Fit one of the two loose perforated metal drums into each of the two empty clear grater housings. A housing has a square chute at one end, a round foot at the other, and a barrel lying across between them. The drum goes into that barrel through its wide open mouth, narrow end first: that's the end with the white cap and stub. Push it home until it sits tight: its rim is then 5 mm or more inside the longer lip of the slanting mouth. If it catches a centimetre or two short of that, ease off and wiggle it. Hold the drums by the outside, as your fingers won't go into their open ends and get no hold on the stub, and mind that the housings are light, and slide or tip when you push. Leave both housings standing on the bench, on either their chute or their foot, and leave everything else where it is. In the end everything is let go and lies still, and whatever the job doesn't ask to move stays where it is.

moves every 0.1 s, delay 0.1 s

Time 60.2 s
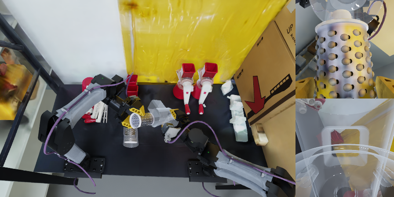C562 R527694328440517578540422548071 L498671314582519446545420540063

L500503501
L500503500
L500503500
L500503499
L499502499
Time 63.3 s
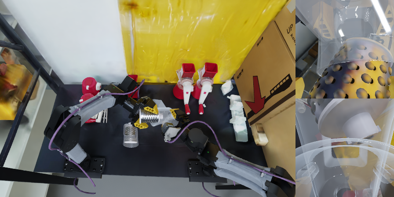C562 R527694329440516578541422547071 L511684319582519445544418538087

R501502500 L475489504497499502500
R511513503494508496490 L473492513499497504500
R520523505488516493490 L473495517501497506500
R527527502484524488490 L473486515510494510500
R533528500482531484490 L472479512516491513500
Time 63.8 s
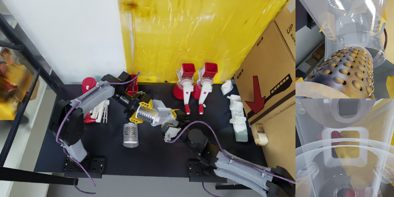C562 R528696328444522580543425551071 L504683327582526450546418534087

R534511497488536483490 L479475490517490517460
R536499497493540482490 L487470473516490518460
R534488495502539481490 L493471472513490514460
R533482494510538479490 L495481479507490511480
R527483491516530479490 L496495495501490508489
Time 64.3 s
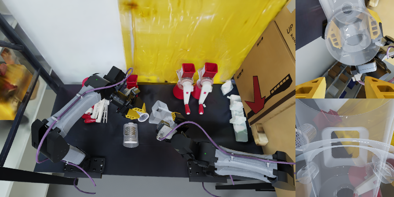C562 R527691323471534589553428545071 L500673320580549465557420519029

R521479489521524481490 L496503501498492506500
R520483492521517483490 L496502501498495504500
R519486495519513484490 L496499499499496502500
R522490501516511485490 L496497498
R521491503513509485490 L496496498
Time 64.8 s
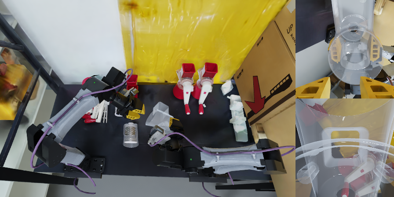C562 R525687317485525596555422529071 L499675322579553469561424523028

R520492504511507484490 L496496497
R519493504510506484490 L497496496
R518494503510506484490 L498496496
R518494503510506484490 L499496498
R516494503509505484490
